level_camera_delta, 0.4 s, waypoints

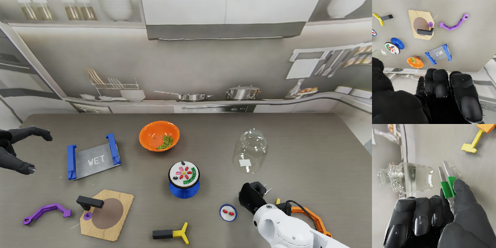R 236 654 315, 56 74 37, 56 -1 -83, 25, tips -21 -132 176, -20 -174 175, -13 -137 112, 1 -131 102, 13 -132 90. L -359 385 260, 62 78 -5, -25 27 93, 94, tips -39 102 184, -38 216 180, 2 139 117, 13 138 107, 27 128 86. Camera 696, 0 70 71, 100 1 0

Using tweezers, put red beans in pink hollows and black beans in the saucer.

R499483500501500501499 L500500500500500500500
